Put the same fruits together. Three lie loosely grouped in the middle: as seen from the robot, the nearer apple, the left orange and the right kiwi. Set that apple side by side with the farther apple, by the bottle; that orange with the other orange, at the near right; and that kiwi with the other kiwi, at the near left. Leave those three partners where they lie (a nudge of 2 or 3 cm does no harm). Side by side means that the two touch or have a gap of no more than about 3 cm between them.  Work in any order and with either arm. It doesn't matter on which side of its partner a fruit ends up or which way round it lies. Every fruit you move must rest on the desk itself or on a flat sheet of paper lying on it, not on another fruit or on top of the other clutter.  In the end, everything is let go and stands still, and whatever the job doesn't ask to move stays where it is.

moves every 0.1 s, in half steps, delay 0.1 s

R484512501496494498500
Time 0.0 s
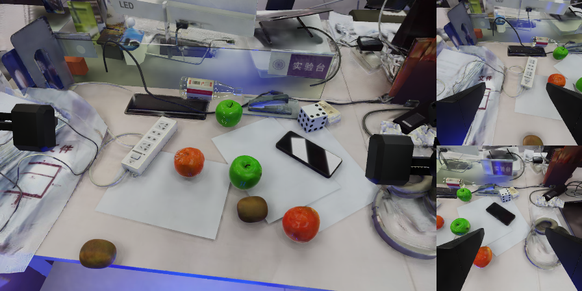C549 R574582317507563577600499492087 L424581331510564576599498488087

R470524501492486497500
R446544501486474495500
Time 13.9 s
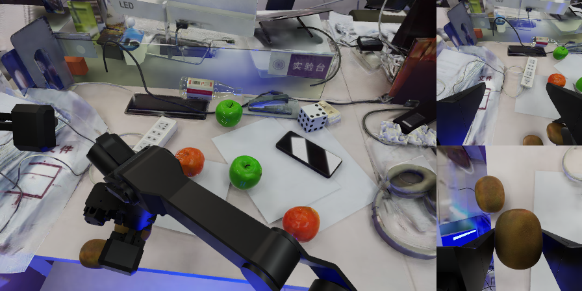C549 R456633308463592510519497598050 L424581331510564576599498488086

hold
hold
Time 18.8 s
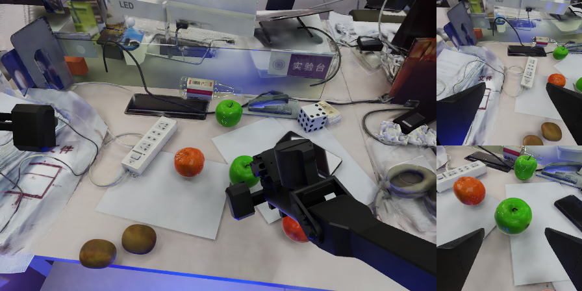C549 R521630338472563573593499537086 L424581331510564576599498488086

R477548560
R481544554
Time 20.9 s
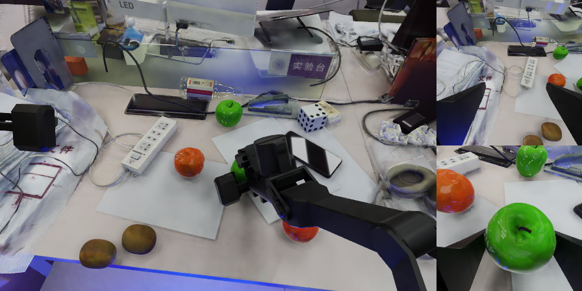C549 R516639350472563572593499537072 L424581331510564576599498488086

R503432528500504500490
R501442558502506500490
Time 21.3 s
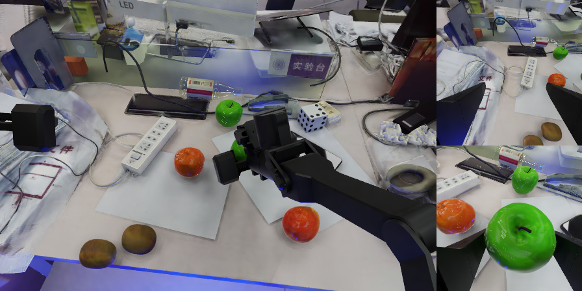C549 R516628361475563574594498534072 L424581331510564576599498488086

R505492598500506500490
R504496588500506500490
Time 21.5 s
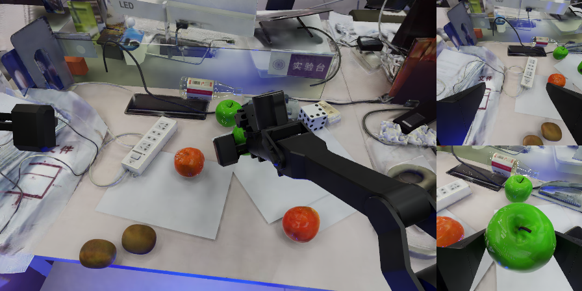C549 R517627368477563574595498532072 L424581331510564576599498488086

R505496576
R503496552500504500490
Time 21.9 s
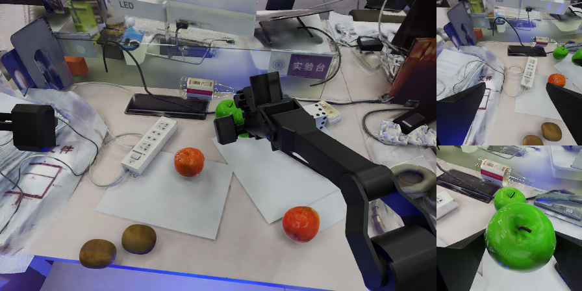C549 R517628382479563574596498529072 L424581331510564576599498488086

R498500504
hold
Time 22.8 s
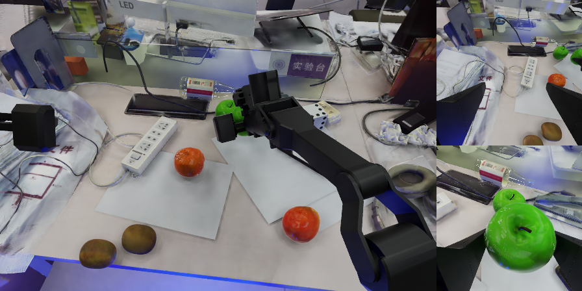C549 R516629383479563575596498529072 L424581331510564576599498488086

R499560514
R501560508
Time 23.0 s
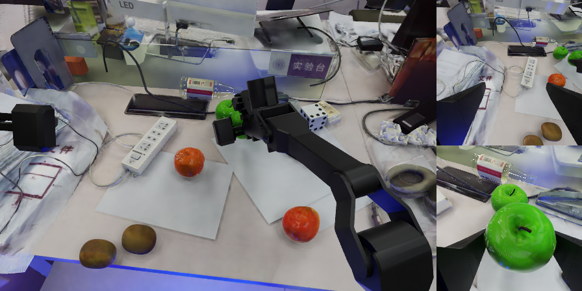C549 R516636384479564574596498529072 L424581331510564576599498488086

R498540504
R498524502
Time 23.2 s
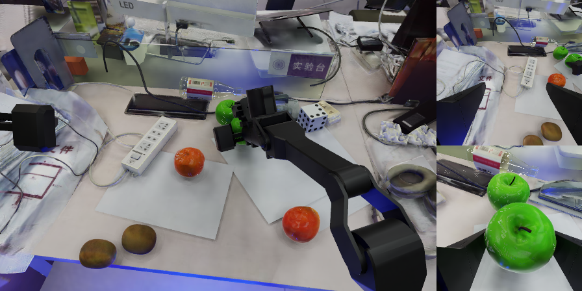C549 R516641385479564574596498529072 L424581331510564576599498488086

R500508500
hold
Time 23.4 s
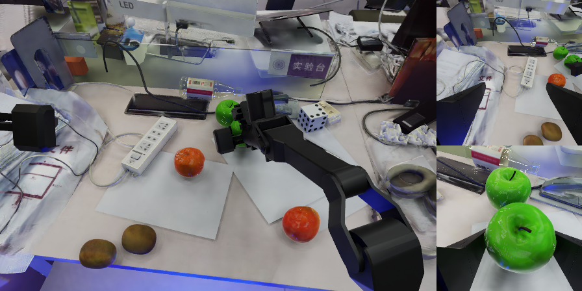C549 R516641385479563575596498529072 L424581331510564576599498488086

hold
hold
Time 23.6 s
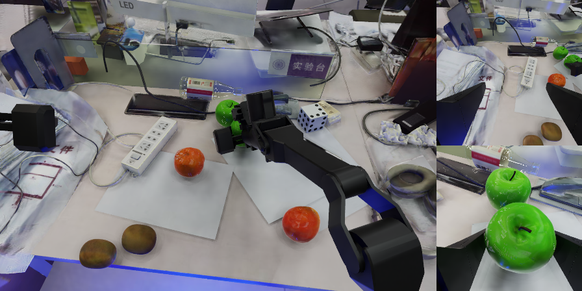C549 R516641385479563575596498529072 L424581331510564576599498488086

hold
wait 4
R500500500498500500516
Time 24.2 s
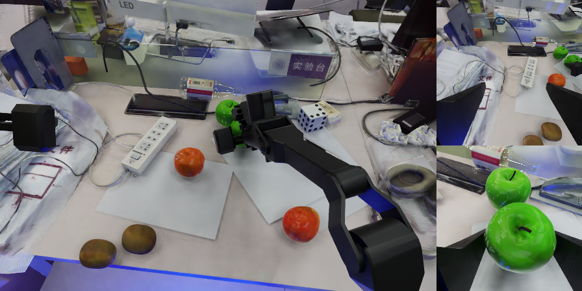C549 R516641385479563575596498529072 L424581331510564576599498488086

R500498500498500500516
R498498500500500500515
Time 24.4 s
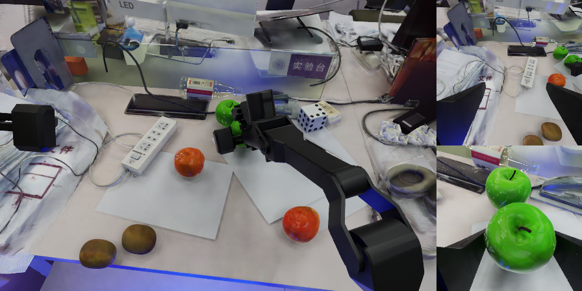C549 R517642385479564574596498529080 L424581331510564576599498488086

R500498502
hold
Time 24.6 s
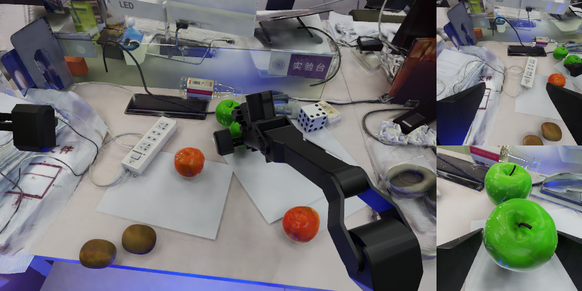C549 R517642385479564574596498529085 L424581331510564576599498488086

R500496502
hold
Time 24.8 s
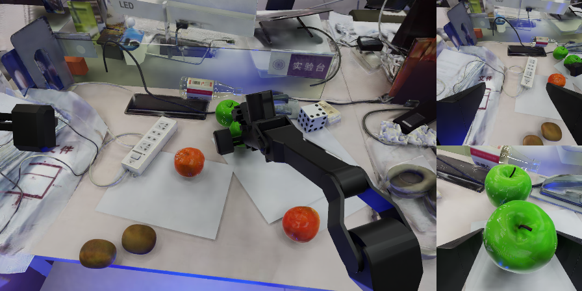C549 R517642385479564574596498529085 L424581331510564576599498488086

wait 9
R503482486 L512506503498502500500
R507464471502500502500 L525516506496506500500
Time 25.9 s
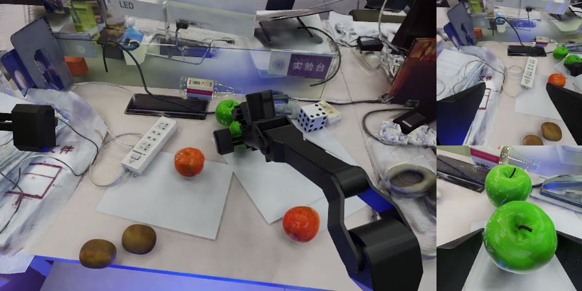C549 R517641384479564574596498529085 L425581331511564576599498487086

R518440450502502502500 L543530512492510503500
R528424433500504500500 L554540515490510503500
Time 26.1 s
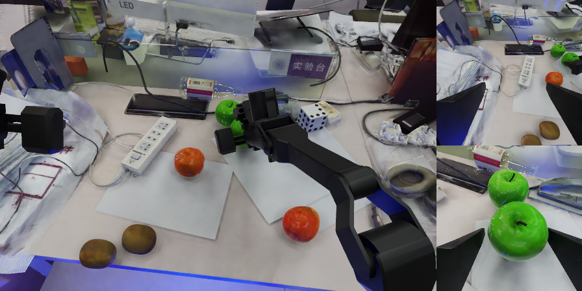C549 R518635380479563575596498529085 L429584332513566574599498484086

R552418415500510500500 L572550519488514505500
R574422405498516500500 L580556521486516505500
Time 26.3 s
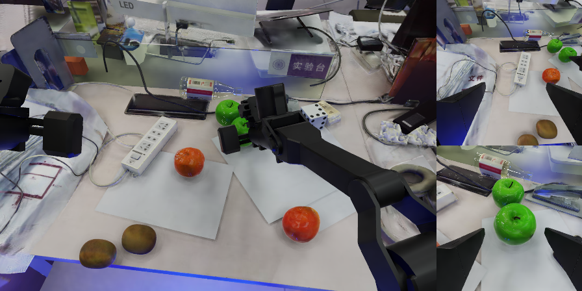C549 R520628374480563575596498528085 L434587334515568571598499480086

R587430402498518500500 L584560522484518505500
R592430403500518500500 L584558520486518503500
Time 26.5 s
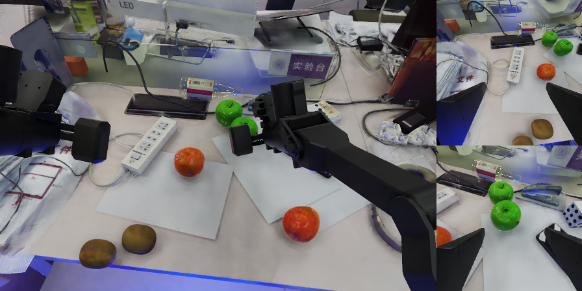C549 R531617362485563576598498520085 L445595336519573566596500473086

R589430401500518500500 L584558520486518505500
R591432401498518500500 L584558522484518505500
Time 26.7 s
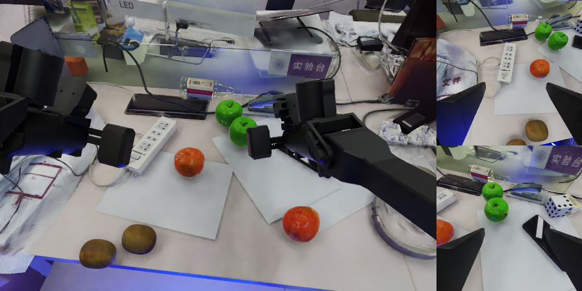C549 R540610353490563577599498515085 L453601338522576561594500467086

R591432401498518500500 L584558522484518505500
R587434402498516500500 L582560523486518505500
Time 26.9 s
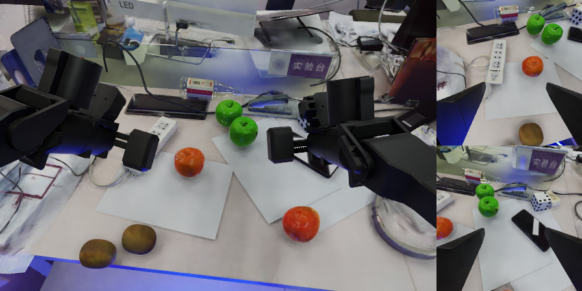C549 R549602343495563578600498508085 L461607340523580555592500461086

R587432402500516500500 L579566525486518505500
R589432401500518500500 L575568529486518505500
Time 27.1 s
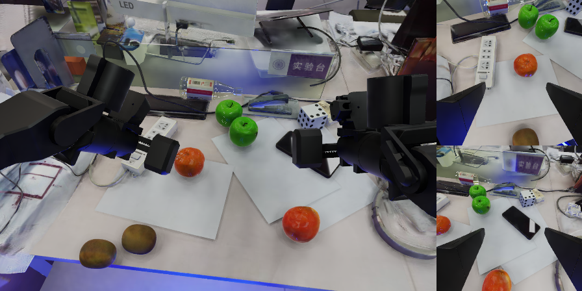C549 R558594334499563578600499502085 L470613342525583550589500455086

R576440415500516500500 L555564529486516505500
R565448426498512500500 L539556527490512503500
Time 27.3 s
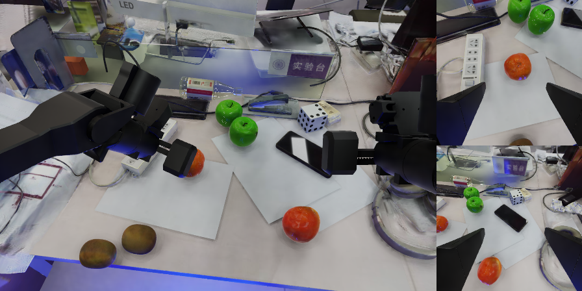C549 R567587325504563578600499496085 L476620345526586544587499450086

R545462448500508500500 L522538520494506501500
R531476463 L513528513
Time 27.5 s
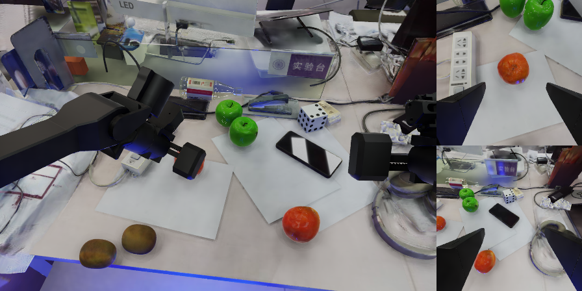C549 R572583319506563578600499493085 L478625346527587541585498448086

R512490483 L507512507
R506496495 L500504504
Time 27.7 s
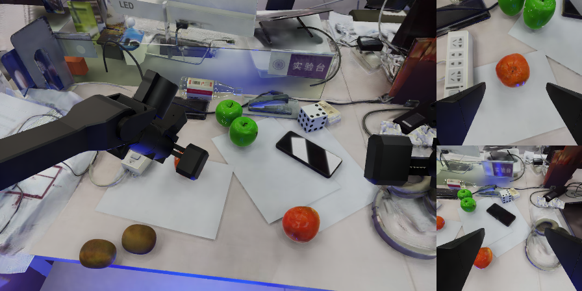C549 R574581317507563578600499492085 L479626347527587541585498448086

hold
hold
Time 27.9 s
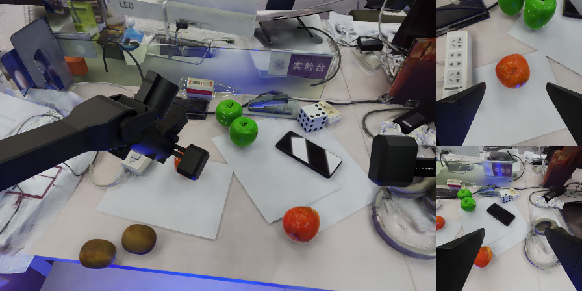C549 R574581317507562578600499492085 L479626347527587541585498448086

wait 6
L505518508
L510534517
L515558529500502502500
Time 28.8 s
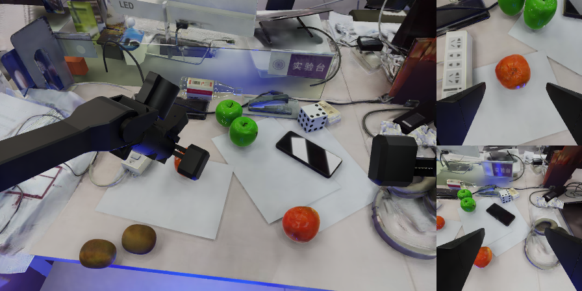C549 R574581317507562578600499492085 L480629349527587541585498448086

L519568536
L519560532
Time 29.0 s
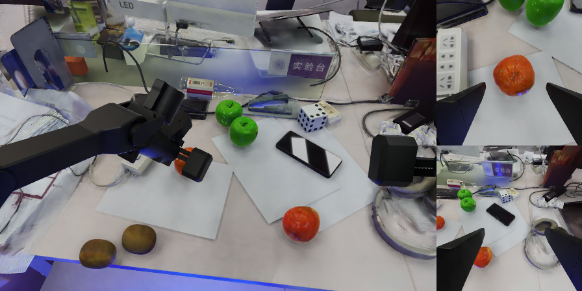C549 R574581317507562578600499492085 L481636352527587541585498447086

L516546525
L510526517
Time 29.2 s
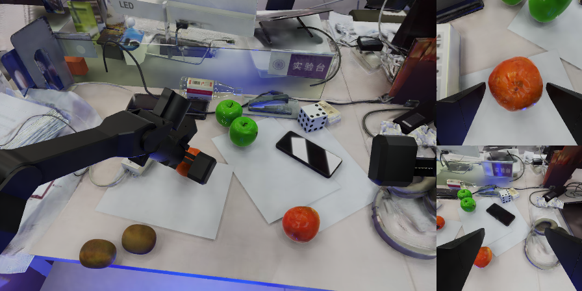C549 R574581317507562578600499492085 L483641354527587541585498447086

L505518512
L503508506
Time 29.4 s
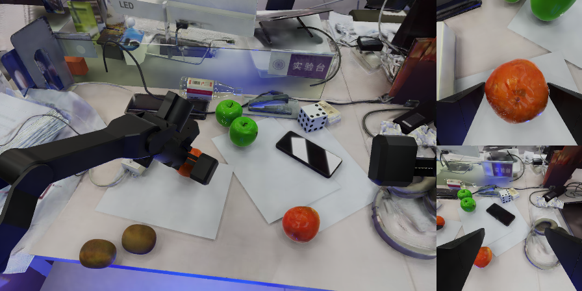C549 R574581317507563578600499492085 L484643356527587541585498447086

L502504502
hold
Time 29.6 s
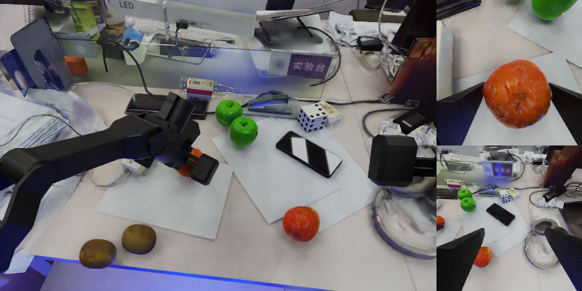C549 R574581317507563578600499492085 L484644356527587541585498447086

hold
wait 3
L498498500500500500460
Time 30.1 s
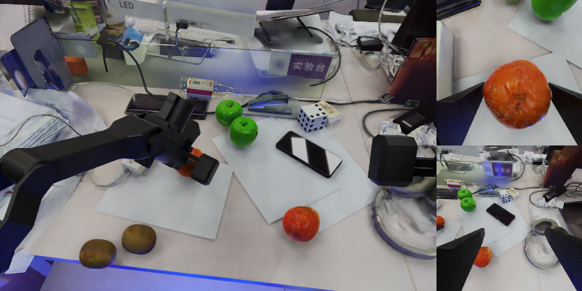C549 R574581317507563578600499492085 L484644356527587541585498447086

L498496502500500500460
L500500500500500500460
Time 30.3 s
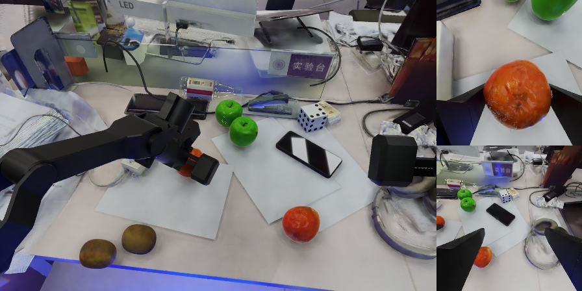C549 R574581317507563578600499492085 L484644356527587541585498447072

L500498500500500500460
L502484496500500500460
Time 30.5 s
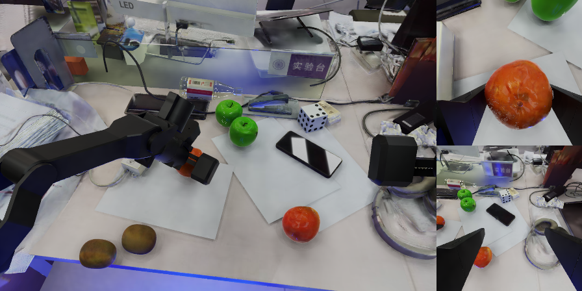C549 R574581317507563578600499492085 L484644356527587541585498447070

L502466498500500500460
L513446485500506500490
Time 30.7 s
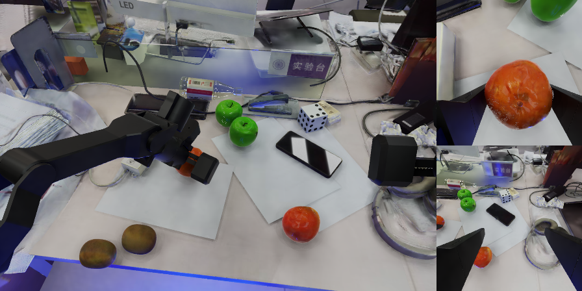C549 R574581317507563578600499492085 L484641356527587541585498447070

L525432472500512500490
L549448447500518500490
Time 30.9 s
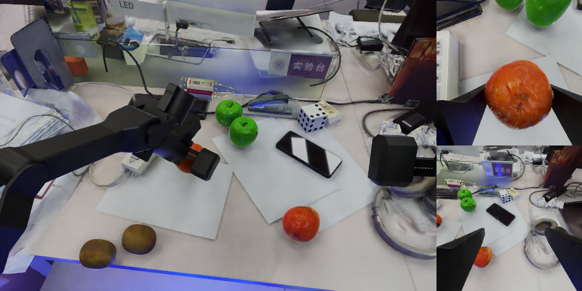C549 R574581317507563578600499492085 L486635354528587540583499444069

L568472429500522500490
L577494421500524500490
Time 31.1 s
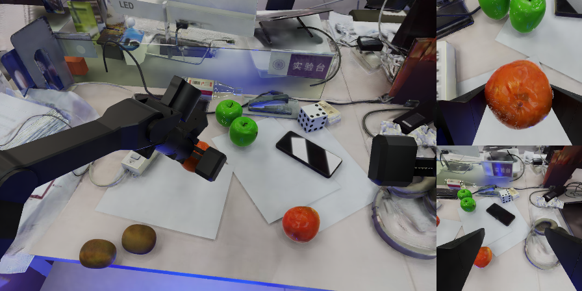C549 R574581317507563578600499492085 L493631347531587538579499438069

L577498421500522500490
L577500421500522500490
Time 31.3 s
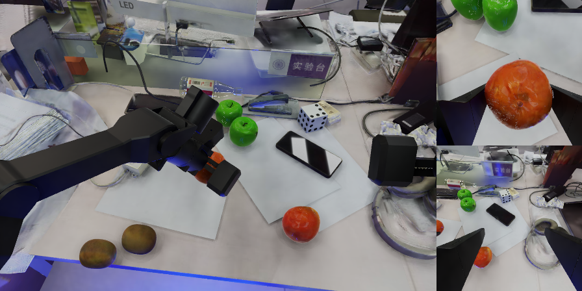C549 R574581317507563578600499492085 L500631339534587535573499432069

L577500421498522500490
L577498421500522500490
